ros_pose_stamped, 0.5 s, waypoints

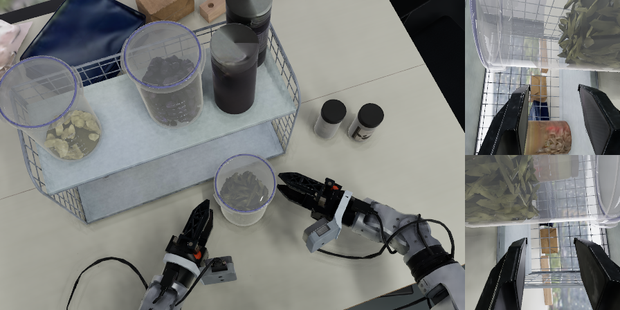R 312 -150 87, 72 69 -12, 19 -2 98, 37. L 308 -10 87, 75 -66 -12, -19 -3 -98, 37. Camera 128 7 846, 32 -11 -94, -32 -95 0
right_pose: {position: {x: 0.3121, y: -0.1496, z: 0.0869}, orientation: {x: 0.345, y: 0.665, z: 0.627, w: 0.213}}
right_gripper: {position: 0.0369}
left_pose: {position: {x: 0.3083, y: -0.0098, z: 0.0874}, orientation: {x: -0.358, y: 0.657, z: -0.623, w: 0.229}}
left_gripper: {position: 0.0367}

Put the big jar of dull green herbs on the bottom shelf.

right_pose: {position: {x: 0.3085, y: -0.1268, z: 0.0880}, orientation: {x: 0.346, y: 0.664, z: 0.628, w: 0.212}}
right_gripper: {position: 0.0357}
left_pose: {position: {x: 0.3055, y: -0.0323, z: 0.0883}, orientation: {x: -0.358, y: 0.659, z: -0.621, w: 0.226}}
left_gripper: {position: 0.0365}
